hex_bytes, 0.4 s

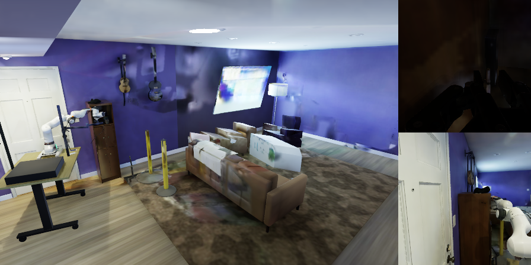R -1890 892 3614, -81 26 52, 56 12 82, 28. Camera 1035, 0 31 95, 100 0 0

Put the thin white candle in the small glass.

8018037FB800800800AE8
